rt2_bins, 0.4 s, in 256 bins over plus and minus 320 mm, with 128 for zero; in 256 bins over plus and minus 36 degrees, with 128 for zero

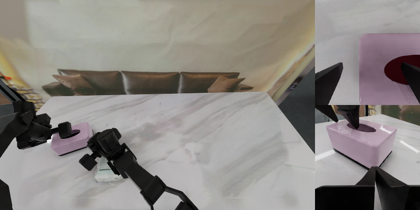R 462 284 70, 48 79 -38, 86 -52 -1, 0. L 488 471 83, 37 14 -92, 36 -93 0, 86. Camera 157 -10 617, 71 0 -70, -1 -100 -1

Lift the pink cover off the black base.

0 128 128 128 128 128 128 255 128 128 128 127 128 127 18
